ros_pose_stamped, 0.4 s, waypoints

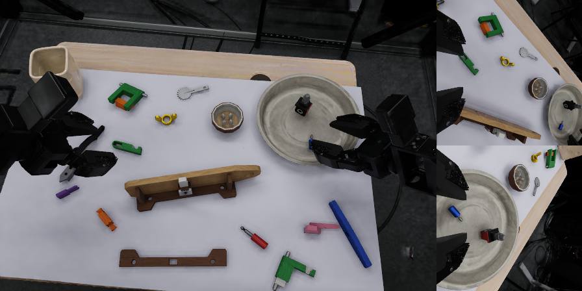R 499 -179 90, 54 56 -62, 74 -67 3, 52. L 412 257 161, 41 -37 -83, -77 -63 -10, 50. Camera 155 21 759, 41 3 -91, 7 -100 0
right_pose: {position: {x: 0.4990, y: -0.1789, z: 0.0902}, orientation: {x: -0.822, y: -0.370, z: -0.403, w: 0.161}}
right_gripper: {position: 0.0518}
left_pose: {position: {x: 0.4122, y: 0.2572, z: 0.1609}, orientation: {x: 0.860, y: -0.420, z: 0.279, w: 0.079}}
left_gripper: {position: 0.0503}

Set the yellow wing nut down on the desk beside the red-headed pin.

right_pose: {position: {x: 0.5758, y: -0.1655, z: 0.0816}, orientation: {x: -0.806, y: -0.453, z: -0.330, w: 0.191}}
right_gripper: {position: 0.0509}
left_pose: {position: {x: 0.4699, y: 0.2225, z: 0.1188}, orientation: {x: 0.819, y: -0.532, z: 0.198, w: 0.082}}
left_gripper: {position: 0.0496}
